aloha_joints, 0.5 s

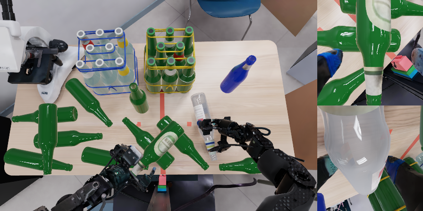R joints 33 47 -74 57 -89 -16 22, 292 -180 36, 33 47 -82, -16 88 44, 63. L joints 19 -60 40 127 -37 6 26, 150 63 151, 39 -57 -73, -70 -70 17, 92. Camera 155 -4 873, 25 2 -97, -1 -100 -2
[0.329, -1.039, 0.692, 2.212, -0.652, 0.112, 0.447, 0.99, 0.570, 0.814, -1.296, 0.987, -1.552, -0.273, 0.391, 0.68]

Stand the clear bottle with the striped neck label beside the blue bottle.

[0.329, -1.039, 0.692, 2.212, -0.652, 0.112, 0.447, 1.00, 0.523, 1.015, -1.225, 1.197, -1.321, -0.226, 0.448, 0.23]
